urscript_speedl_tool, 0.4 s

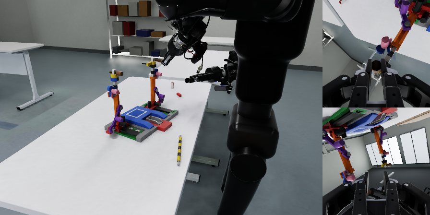R 130 313 1029, -87 7 -48, 44 -29 -85, 30. L 17 222 1015, -36 61 71, -49 52 -70, 17. Camera 470, 0 40 92, 100 0 0

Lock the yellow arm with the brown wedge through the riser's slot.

speedl(in_tool([0.000, 0.000, 0.000, 0.00, 0.00, 0.00]), a=5) # right
rq_move(165) # right
speedl(in_tool([-0.006, 0.001, 0.004, 0.00, 0.00, 0.00]), a=5) # left
rq_move(255) # left
